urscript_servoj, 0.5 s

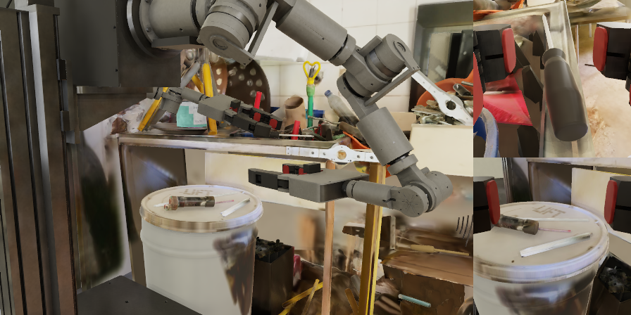R joints -37 56 69 44 -81 -122 12, 351 -257 -37, 32 95 -6, 95 -32 0, 106. L joints -142 -87 150 -31 48 -52 -68, 626 -86 64, 17 -94 -29, -97 -12 -20, 84. Camera -597 -862 218, 78 60 -18, 61 -79 1
servoj([-0.6444, 0.9824, 1.2053, 0.7604, -1.4069, -2.1277, 0.2010]) # right
rq_move(0) # right
servoj([-2.4772, -1.5162, 2.6124, -0.5354, 0.8449, -0.9001, -1.1936]) # left
rq_move(52) # left

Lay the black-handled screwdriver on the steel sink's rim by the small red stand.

servoj([-0.6404, 0.9843, 1.2025, 0.7719, -1.4059, -2.1209, 0.1873]) # right
servoj([-2.4461, -1.2079, 2.7216, -1.1589, 0.9657, -0.6306, -1.7620]) # left
rq_move(0) # left
